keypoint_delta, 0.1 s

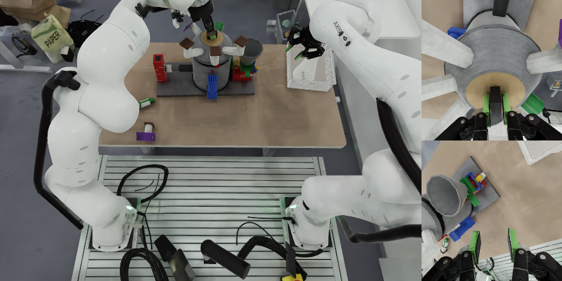R 317 708 692, -29 93 23, 78 37 -51, 38. L 18 729 804, 25 96 7, -24 0 97, 15. Camera 1009, 2 91 43, 100 -2 0

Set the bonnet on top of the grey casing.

R500500500503502498496498502 L501507501503500485496500515
